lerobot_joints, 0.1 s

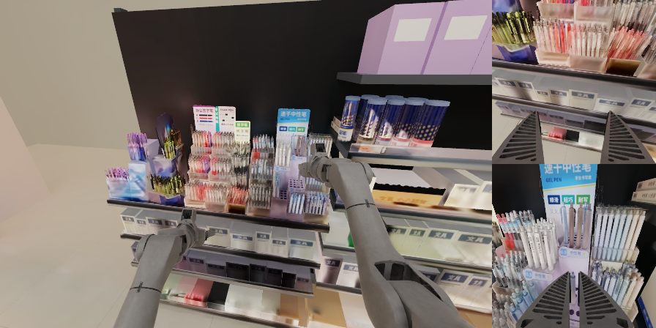R joints -42 -1 1 -94 1 -55 1, 696 -241 274, 92 0 -40, 0 -100 -1, 14. L joints 67 0 0 -103 1 55 0, 533 221 44, 77 -1 -64, -1 -100 0, 119. Base. Camera -108 24 678, 90 -1 -44, -1 -100 -1
{"right_j1.pos": -41.9, "right_j2.pos": -1.5, "right_j3.pos": 0.8, "right_j4.pos": -93.7, "right_j5.pos": 1.1, "right_j6.pos": -55.4, "right_j7.pos": 0.9, "right_grip.pos": 12, "left_j1.pos": 66.8, "left_j2.pos": -0.4, "left_j3.pos": 0.5, "left_j4.pos": -102.7, "left_j5.pos": 0.6, "left_j6.pos": 55.5, "left_j7.pos": -0.4, "left_grip.pos": 99, "forward.pos": 0.0, "left.pos": 0.0, "turn_left.pos": 0.0}

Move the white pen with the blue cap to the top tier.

{"right_j1.pos": -40.0, "right_j2.pos": -1.4, "right_j3.pos": 0.7, "right_j4.pos": -90.0, "right_j5.pos": 1.1, "right_j6.pos": -53.7, "right_j7.pos": 0.9, "right_grip.pos": 11, "left_j1.pos": 66.8, "left_j2.pos": -0.4, "left_j3.pos": 0.5, "left_j4.pos": -102.7, "left_j5.pos": 0.6, "left_j6.pos": 55.5, "left_j7.pos": -0.4, "left_grip.pos": 99, "forward.pos": -0.1, "left.pos": 0.0, "turn_left.pos": 0.0}
